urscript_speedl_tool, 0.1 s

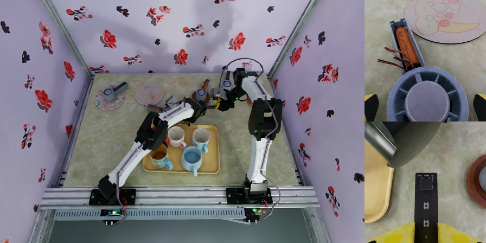R 186 858 599, -58 81 -3, -3 1 100, 20. L -68 922 605, -67 54 52, 62 2 78, 92. Camera 960, 1 86 51, 100 -1 0

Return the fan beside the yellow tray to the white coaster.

speedl(in_tool([0.000, 0.000, 0.000, 0.00, 0.00, 0.00]), a=5) # right
rq_move(255) # right
speedl(in_tool([-0.001, -0.005, 0.002, 0.00, 0.00, 0.00]), a=5) # left
rq_move(0) # left
